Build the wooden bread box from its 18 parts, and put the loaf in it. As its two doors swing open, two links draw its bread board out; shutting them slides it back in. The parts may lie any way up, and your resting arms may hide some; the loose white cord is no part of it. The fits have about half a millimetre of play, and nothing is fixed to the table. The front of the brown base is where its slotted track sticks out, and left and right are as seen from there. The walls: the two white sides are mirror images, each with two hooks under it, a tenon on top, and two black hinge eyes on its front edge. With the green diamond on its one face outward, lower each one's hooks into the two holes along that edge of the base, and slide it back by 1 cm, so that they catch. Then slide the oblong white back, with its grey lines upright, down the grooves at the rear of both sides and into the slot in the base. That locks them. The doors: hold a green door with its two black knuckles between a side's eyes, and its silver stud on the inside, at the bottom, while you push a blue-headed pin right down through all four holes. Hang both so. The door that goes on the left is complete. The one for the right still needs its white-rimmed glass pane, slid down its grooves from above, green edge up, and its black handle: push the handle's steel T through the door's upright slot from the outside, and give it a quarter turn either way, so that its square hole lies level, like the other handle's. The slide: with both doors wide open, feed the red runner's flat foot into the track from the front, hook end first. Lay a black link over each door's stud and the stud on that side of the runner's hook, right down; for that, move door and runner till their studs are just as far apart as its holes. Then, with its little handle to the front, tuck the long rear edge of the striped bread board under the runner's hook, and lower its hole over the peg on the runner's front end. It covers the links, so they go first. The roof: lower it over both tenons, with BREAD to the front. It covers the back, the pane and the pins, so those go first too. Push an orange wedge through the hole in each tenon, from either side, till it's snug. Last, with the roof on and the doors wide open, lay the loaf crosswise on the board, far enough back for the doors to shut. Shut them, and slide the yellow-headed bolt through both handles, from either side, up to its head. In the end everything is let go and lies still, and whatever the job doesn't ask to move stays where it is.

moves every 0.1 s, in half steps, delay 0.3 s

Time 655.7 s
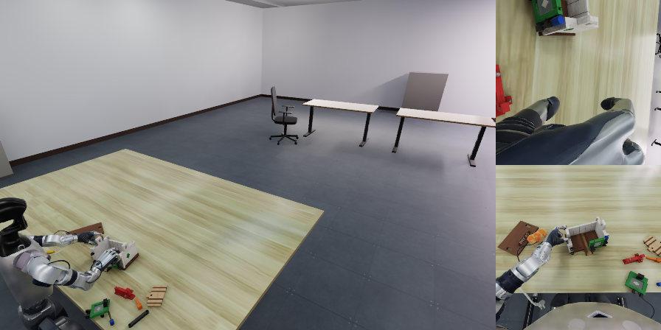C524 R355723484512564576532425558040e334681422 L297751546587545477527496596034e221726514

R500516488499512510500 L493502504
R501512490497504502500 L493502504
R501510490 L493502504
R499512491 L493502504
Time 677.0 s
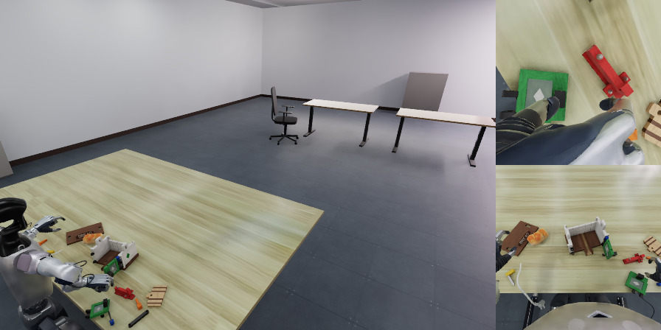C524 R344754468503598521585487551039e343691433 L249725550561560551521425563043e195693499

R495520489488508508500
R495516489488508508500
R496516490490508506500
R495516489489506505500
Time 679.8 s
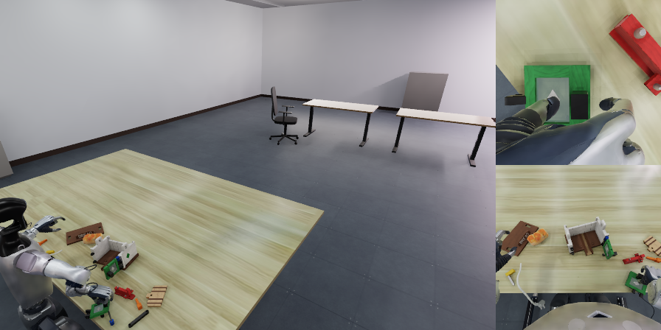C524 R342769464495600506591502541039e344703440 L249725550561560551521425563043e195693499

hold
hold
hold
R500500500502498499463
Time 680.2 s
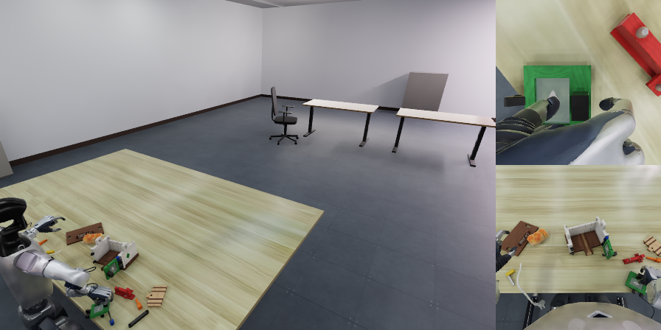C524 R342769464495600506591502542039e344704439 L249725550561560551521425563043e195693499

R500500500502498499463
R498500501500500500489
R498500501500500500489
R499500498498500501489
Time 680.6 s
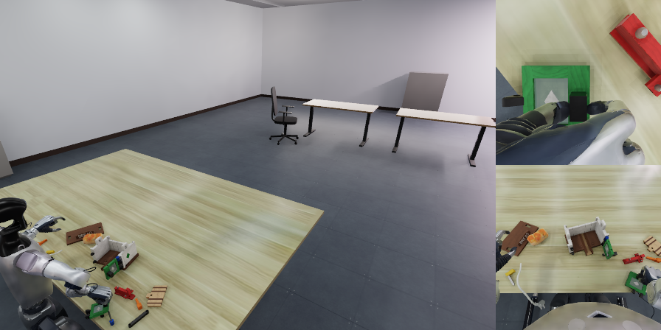C524 R342769464496600506591501542014e344704439 L249725550561560551521425563043e195693499

hold
hold
hold
hold
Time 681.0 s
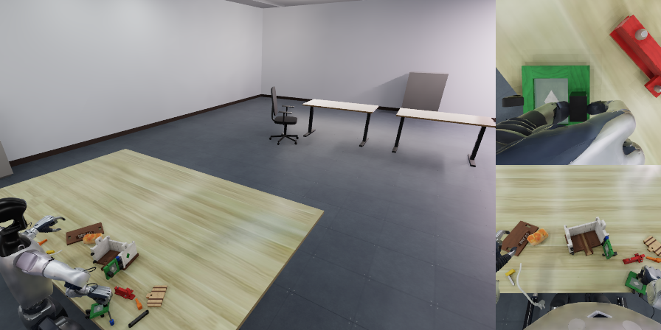C524 R342769464496600507591501543014e344704439 L249725550561560551521425563043e195693499

hold
R502476499
R502454499
R526444488500490500490
R545452481501482502490
R567456479501472497490
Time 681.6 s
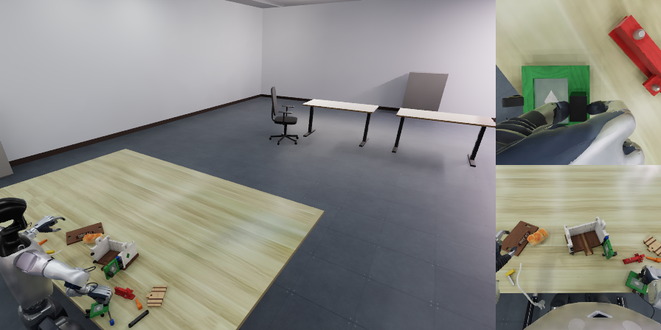C524 R343767464497600506591500543014e344701437 L249725550561560551521425563043e195693499

R561466485501466502490
R560470486500466500490
R564472485500462500490
R568472487500458500490
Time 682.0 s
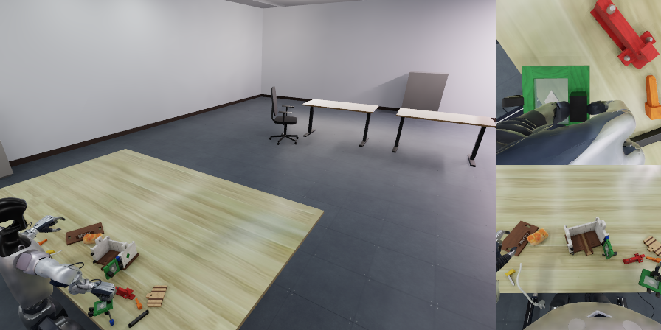C524 R352758459496600506588501548014e340688428 L249725550561560551521425563043e195693499

R556478491499466498490
R549486495499466498490
R547492499499464498490
R544504505498458497490
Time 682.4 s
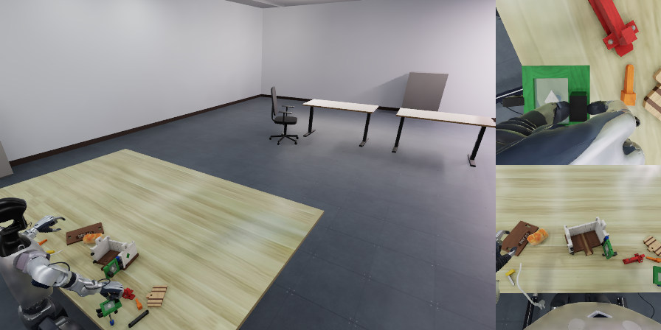C524 R363753456494600505577501564014e334681421 L249725550561560551521425563043e195693499

R531516516498456497490
R512530526499458498490
R503534527500464496490
R500528522500474496490
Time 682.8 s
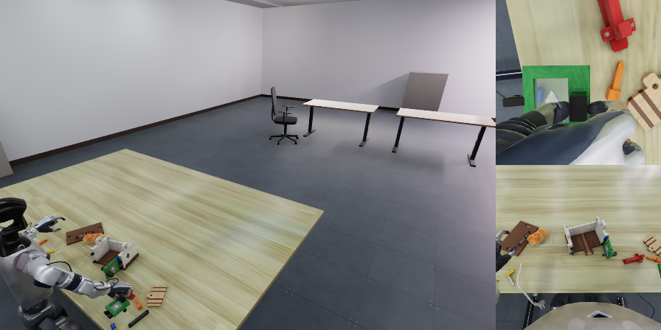C524 R369753457492600504560502580014e335682422 L249725550561560551521425563043e195693499

R498524515500482496490
R500520514500486496490
R499520513501488497490
R504514510500490496490
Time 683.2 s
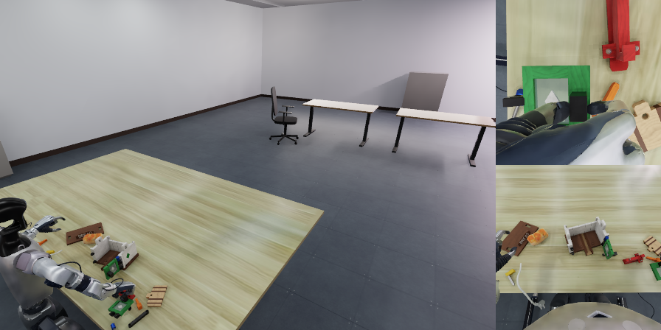C524 R368759462492600502543501590014e340687427 L249725550561560551521425563043e195693499

R504512507500492496490
R502510506500494496490
R502510506499494498490
R503510508501494497490
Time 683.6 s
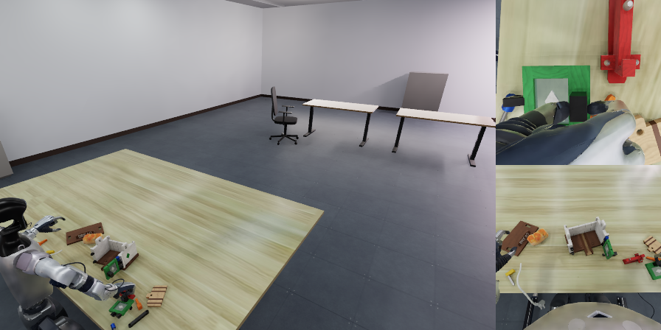C524 R366763465491600502535501594014e341690429 L249725550561560551521425563043e195693499

R503510508501494497490
R506504501
R509500499
R510498496
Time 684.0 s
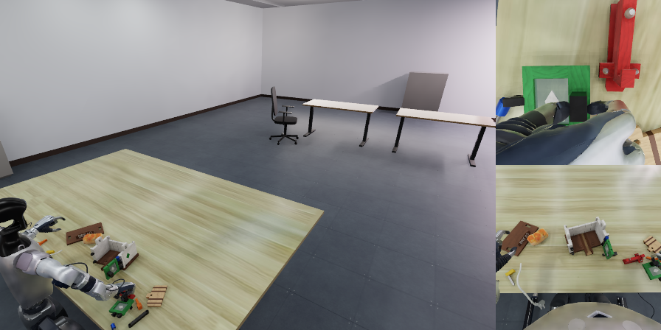C524 R365765467491600502531501595014e342692430 L249725550561560551521425563043e195693499

R511498498
R510498496
R510498496
R504498500
R506498501
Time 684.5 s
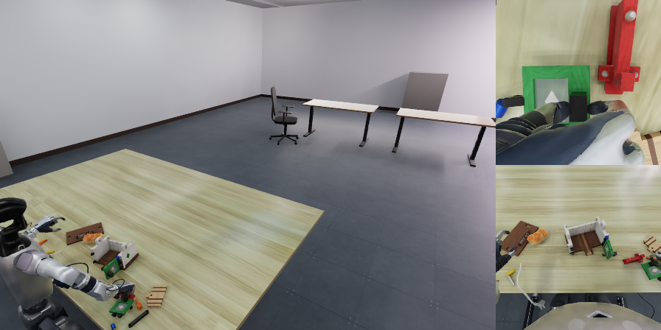C524 R365765467492600502531501595014e342692431 L249725550561560551521425563043e195693499

hold
hold
hold
hold
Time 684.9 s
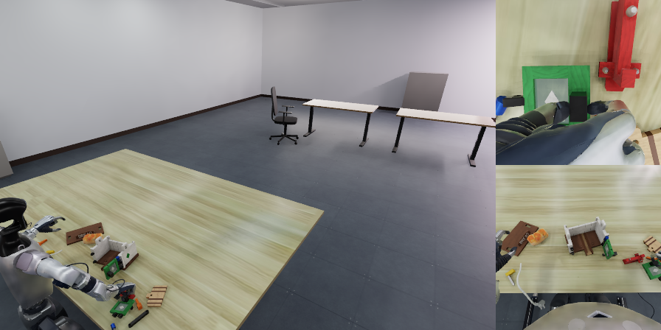C524 R366765466493600502531501595014e342692431 L249725550561560551521425563043e195693499

hold
R498508501
R497514499498500501490
R497518499
R501514497
R502514496
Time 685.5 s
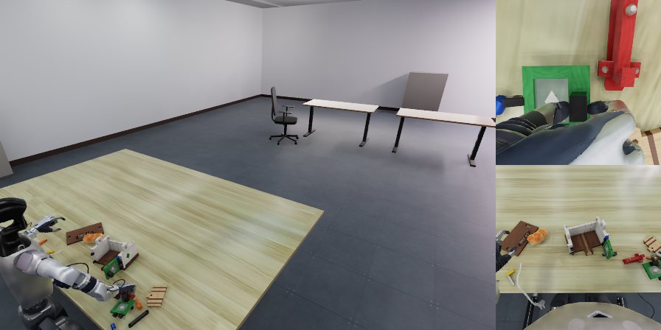C524 R365766467492600502530501595014e342693431 L249725550561560551521425563043e195693499

R503514498
R503512498
R503506498
R502502496
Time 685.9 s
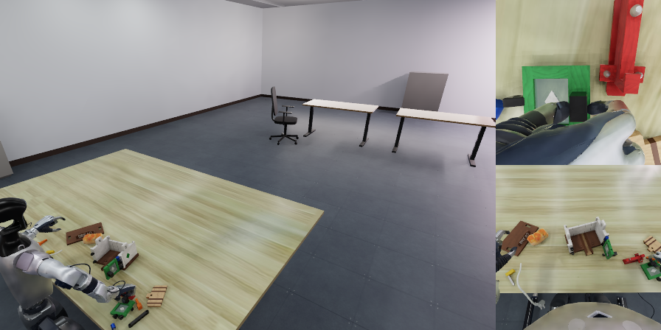C524 R365769467492600501529501596014e343694432 L249725550561560551521425563043e195693499

R500502496
R501502497
hold
hold
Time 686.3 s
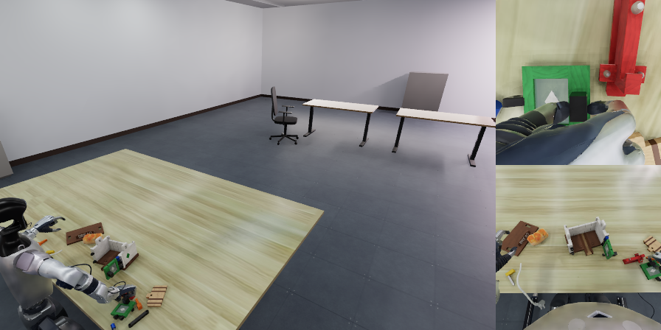C524 R365769467493600501530501596014e343695432 L249725550561560551521425563043e195693499

hold
hold
hold
hold
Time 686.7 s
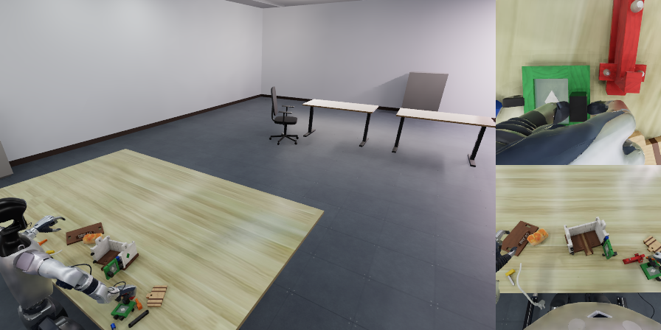C524 R365769467493600501530501595014e343695432 L249725550561560551521425563043e195693499

hold
R500500500498500501517
R499498503498500501517
R498498501498500501515
R502494506
R502494506
R503494505
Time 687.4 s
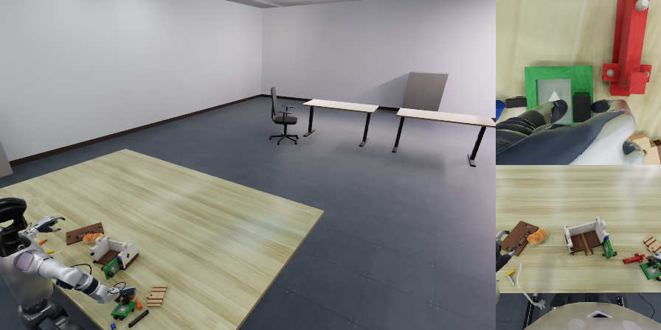C524 R365770466492600499531503595024e343695432 L249725550561560551521425563043e195693499

R503494505
R503496505
R502496503
R502498503
hold
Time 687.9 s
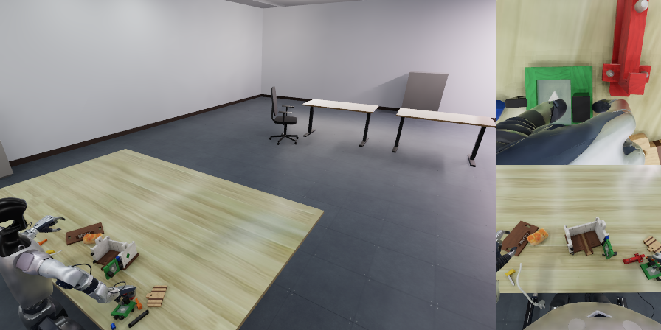C524 R365770466492600499530503595025e343695432 L249725550561560551521425563043e195693499

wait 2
R500482500
R502464499
R498454497
R492456495
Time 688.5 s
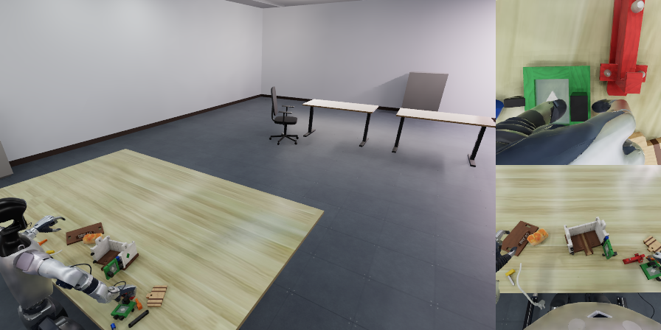C524 R366769467492600500531502595025e343694432 L249725550561560551521425563043e195693499

R491466475499508503493
R491476453499520503493
R494492435499532503500
R494502428499538503500
